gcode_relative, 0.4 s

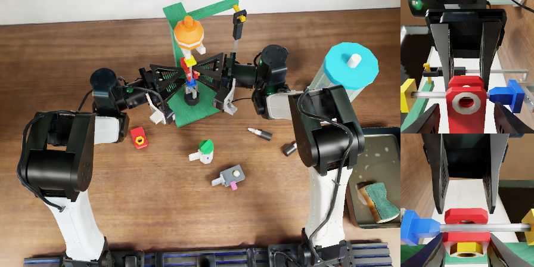R 445 3 176, 16 99 1, 1 -1 100, 34. L 430 46 175, 35 -94 -1, -2 0 -100, 46. Camera -1 5 890, 36 0 -93, -4 -100 -1

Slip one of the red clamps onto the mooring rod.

T1 G91 G1 X0.0 Y0.0 Z0.0 A0.0 B0.0 C0.0 S0.0
T2 G91 G1 X1.2 Y-3.9 Z-0.3 A0.0 B0.0 C0.0 S45.2
